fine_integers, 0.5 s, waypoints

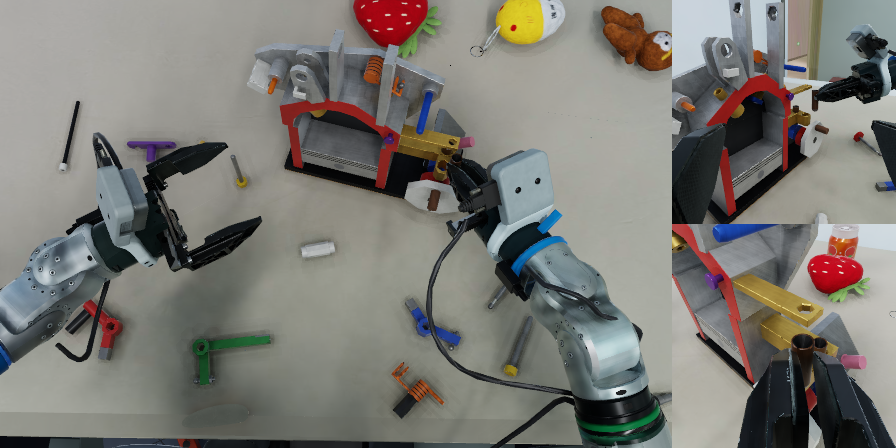R 351 -173 126, 86 43 -29, 45 -90 0, 12. L 306 55 180, 45 -89 10, -89 -45 1, 81. Camera 80 -42 663, 36 0 -93, 0 -100 0
35068,-17259,12589,-22608,-5319,-16822,1164,30622,5496,17950,14542,-8903,16004,8116

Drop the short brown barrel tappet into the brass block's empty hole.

36652,-16819,11961,-22020,-5212,-17471,0,30641,5486,17950,14545,-8906,16005,8154
